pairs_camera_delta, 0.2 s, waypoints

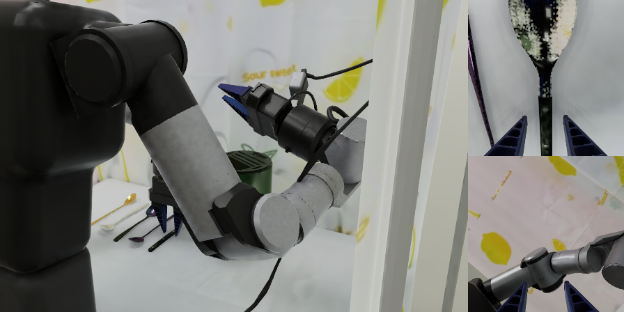R -17 -126 1002, -72 -50 48, 20 51 84, 35. L -161 190 1289, 0 94 33, 88 16 -44, 35. Camera 634, 0 -94 -34

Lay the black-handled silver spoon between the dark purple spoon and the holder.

R: position x=+0 y=+0 z=+0 grip=+1 | L: position x=+0 y=-13 z=-4 rotation rx=+0.0 ry=+0.1 rz=+0.0 grip=+1
